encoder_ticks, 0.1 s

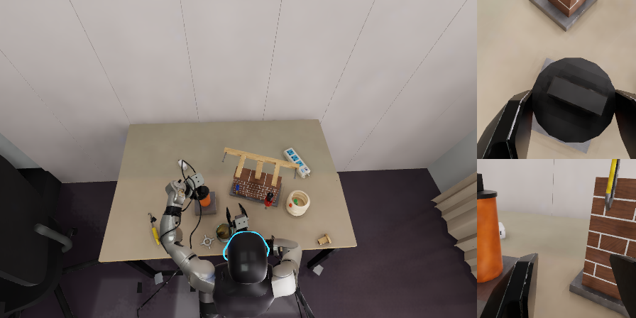R joints -51 -28 82 -8 41 -13 -64, 318 45 128, 93 36 6, 36 -93 1, 53. L joints -78 59 -43 34 -25 37 -76, 374 189 161, 33 -56 -76, -86 -52 1, 56. Camera -128 33 1189, 56 0 -83, 4 -100 3
1466,1734,2984,1954,2517,1897,1319,53,1165,2716,1564,2438,1761,2468,1188,56

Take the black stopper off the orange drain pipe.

1468,1733,2976,1949,2512,1896,1321,54,1169,2713,1564,2436,1760,2469,1194,15
